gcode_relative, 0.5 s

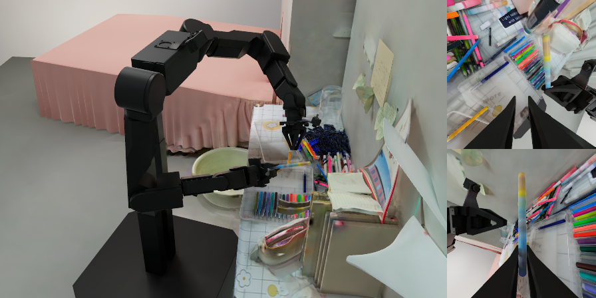R 474 66 115, 62 78 -12, 34 -40 -85, 12. L 517 152 157, 18 -55 -82, -43 -79 44, 19. Base. Camera 719 -1201 1067, -27 78 -56, 94 33 0

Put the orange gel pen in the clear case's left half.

T1 G91 G1 X8.9 Y-37.3 Z10.2 A-12.7 B-4.6 C3.0 S0.0
T2 G91 G1 X20.8 Y50.4 Z-18.3 A9.6 B-0.1 C-8.6 S19.1
